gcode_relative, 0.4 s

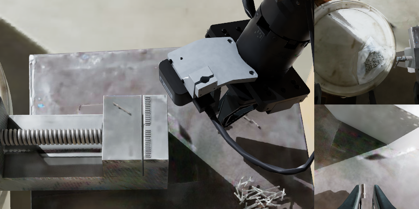R 344 -74 33, -22 36 -91, 88 48 -3, 15. L 273 348 310, 49 -2 -87, -2 -100 1, 98. Camera -2 -1 707, 47 -1 -88, 0 -100 1

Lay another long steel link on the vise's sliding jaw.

T1 G91 G1 X1.3 Y1.2 Z5.4 A0.4 B-1.9 C-0.1 S16.3
